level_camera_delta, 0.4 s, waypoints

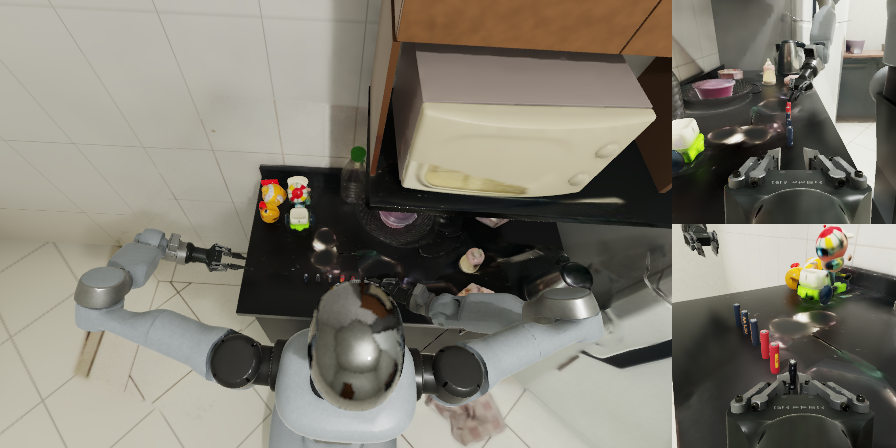R 139 1230 462, -76 42 50, 55 0 84, 9. L -275 1139 488, 95 30 -5, -6 0 -100, 28. Camera 1262, 2 87 49, 100 -2 0

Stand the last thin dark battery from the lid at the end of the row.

R500501500500500501519 L500500500500500500501
